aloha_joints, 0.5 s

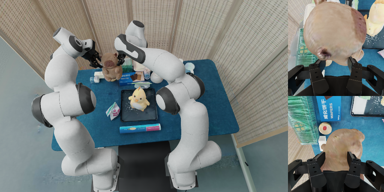R joints 13 33 15 -79 20 121 60, 656 143 295, -1 47 -88, -100 -2 0, 48. L joints 4 18 8 -98 -33 110 67, 644 270 295, 6 -47 -88, -100 -6 -4, 48. Camera -85 -18 1150, 47 0 -88, -4 -100 -2
[0.079, 0.317, 0.136, -1.703, -0.574, 1.918, 1.169, 0.56, 0.232, 0.575, 0.267, -1.373, 0.348, 2.112, 1.052, 0.56]

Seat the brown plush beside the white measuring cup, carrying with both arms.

[-0.013, 0.271, 0.072, -1.744, -0.587, 1.936, 1.034, 0.56, 0.120, 0.444, 0.288, -1.549, 0.436, 2.111, 0.910, 0.56]
